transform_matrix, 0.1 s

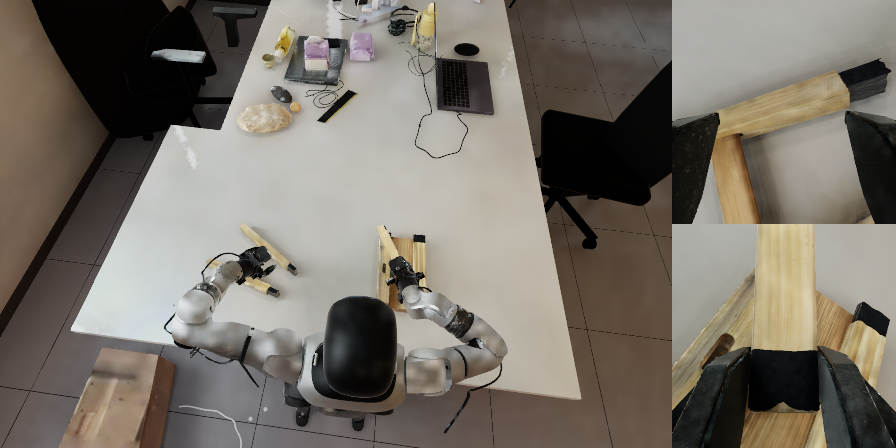R 312 -115 115, 83 17 -54, 41 -84 37, 26. L 302 247 95, 64 -43 -64, -71 -65 -28, 51. Camera -146 40 1057, 52 3 -86, 9 -100 3
right matrix: 0.388 0.406 0.828 0.312 0.521 -0.837 0.166 -0.115 0.760 0.367 -0.536 0.115; gripper: 0.026
left matrix: 0.291 -0.710 0.642 0.302 -0.631 -0.646 -0.429 0.247 0.719 -0.280 -0.636 0.095; gripper: 0.051

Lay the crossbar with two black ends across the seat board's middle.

right matrix: 0.534 0.308 0.787 0.305 0.373 -0.922 0.107 -0.122 0.759 0.236 -0.607 0.106; gripper: 0.000
left matrix: 0.487 -0.622 0.613 0.298 -0.525 -0.770 -0.364 0.285 0.698 -0.145 -0.701 0.085; gripper: 0.052
